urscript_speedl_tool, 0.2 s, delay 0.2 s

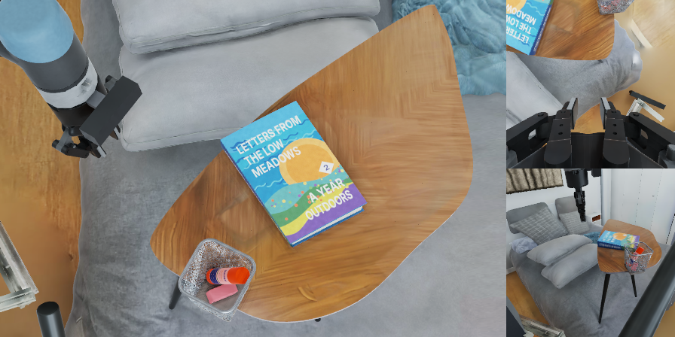R -219 879 499, 9 100 4, -54 8 -84, 28. Camera 1600, 0 89 46, 100 0 0

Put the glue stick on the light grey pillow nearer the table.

speedl(in_tool([0.229, 0.072, 0.102, 0.13, 0.07, -0.11]), a=5)
rq_move(170)
